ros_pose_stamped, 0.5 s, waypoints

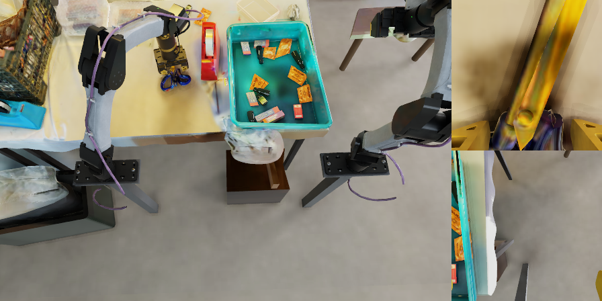R 277 -447 292, 44 2 -90, -2 -100 -3, 93. L 368 189 20, -1 0 -100, 20 -98 0, 49. Camera -301 16 979, 35 0 -94, -3 -100 -1
right_pose: {position: {x: 0.2773, y: -0.4472, z: 0.2915}, orientation: {x: -0.974, y: 0.014, z: -0.224, w: 0.015}}
right_gripper: {position: 0.0930}
left_pose: {position: {x: 0.3676, y: 0.1890, z: 0.0200}, orientation: {x: 0.995, y: 0.102, z: -0.008, w: 0.000}}
left_gripper: {position: 0.0495}

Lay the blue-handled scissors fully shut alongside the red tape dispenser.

right_pose: {position: {x: 0.2772, y: -0.4471, z: 0.2916}, orientation: {x: -0.974, y: 0.014, z: -0.224, w: 0.015}}
left_pose: {position: {x: 0.3816, y: 0.1866, z: 0.0372}, orientation: {x: 0.995, y: 0.097, z: -0.007, w: -0.002}}
left_gripper: {position: 0.0078}
